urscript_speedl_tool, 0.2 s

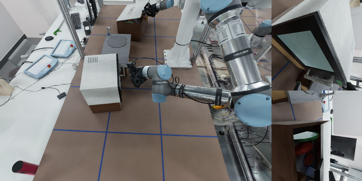R 80 716 1498, -76 48 45, -47 -87 14, 25. L -50 698 634, -64 58 51, -45 -82 36, 87. Camera 1014, 0 82 58, 100 0 0

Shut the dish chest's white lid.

speedl(in_tool([0.006, -0.089, 0.031, -0.04, -0.06, 0.04]), a=5) # right
rq_move(165) # right
speedl(in_tool([0.000, 0.000, 0.000, 0.00, 0.00, 0.00]), a=5) # left
rq_move(1) # left
